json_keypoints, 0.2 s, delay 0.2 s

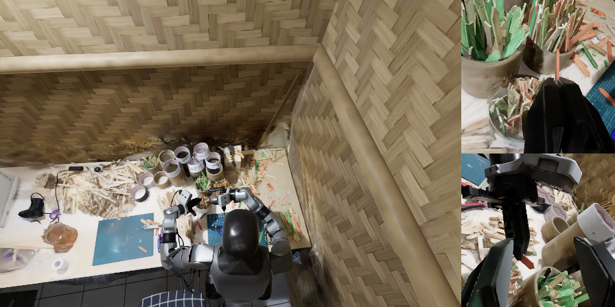R 268 157 215, -3 96 -26, 79 18 59, 44. L 280 212 134, 63 -64 -43, -60 -76 25, 1. Camera -120 36 1208, 54 3 -84, 7 -100 1
{"right": {"points": [271.5, 41.1, 246.7, 242.9, 151.0, 196.2, 293.6, 162.7, 233.9]}, "left": {"points": [203.8, 288.6, 186.3, 273.6, 203.9, 136.7, 285.8, 219.5, 131.6]}}

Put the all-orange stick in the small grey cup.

{"right": {"points": [271.4, 41.2, 246.7, 243.0, 151.1, 196.3, 293.3, 162.8, 233.9]}, "left": {"points": [206.1, 289.2, 185.8, 273.0, 204.9, 131.8, 285.5, 219.9, 127.5]}}
